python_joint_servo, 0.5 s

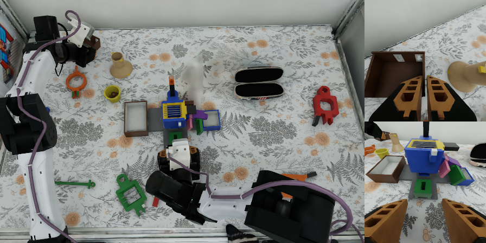R joints 67 112 48 16 52 39, 276 14 43, 89 8 -46, 10 -99 2, 62. L joints 6 150 131 -34 27 30, 640 310 48, 59 -38 -71, -52 -85 2, 4. Camera 5 -2 845, 42 0 -91, -1 -100 -1
right.servo_j([1.175, 1.955, 0.845, 0.275, 0.910, 0.682])
right.gripper.move(0.062)
left.servo_j([0.112, 2.625, 2.291, -0.594, 0.466, 0.516])
left.gripper.move(0.004)

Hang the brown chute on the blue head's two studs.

left.servo_j([0.112, 2.591, 2.287, -0.591, 0.469, 0.512])
left.gripper.move(0.000)
